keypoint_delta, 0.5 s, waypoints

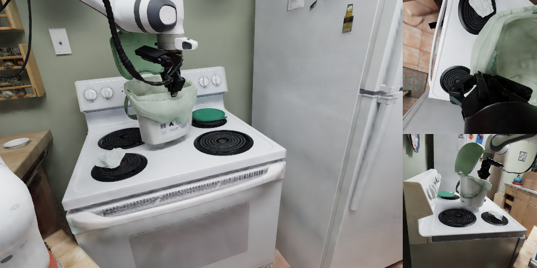R -115 196 791, -8 99 10, -62 -13 77, 5. Camera 396, -2 40 92, 100 6 0

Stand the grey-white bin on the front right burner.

R644495458501500507525501508
